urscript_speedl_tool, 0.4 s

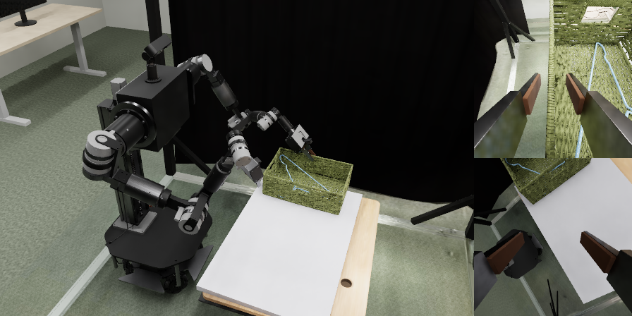R 62 1002 1323, 24 89 39, 58 19 -79, 73. L 383 1188 1747, 65 70 -29, -40 0 -92, 32. Base. Camera 1326, 0 56 83, 100 0 0

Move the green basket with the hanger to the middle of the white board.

speedl(in_tool([0.000, 0.000, 0.000, 0.00, 0.00, 0.00]), a=5) # right
rq_move(1) # right
speedl(in_tool([-0.021, -0.004, 0.042, 0.02, 0.00, 0.01]), a=5) # left
rq_move(255) # left
set_base([0.000, 0.000, 0.000])
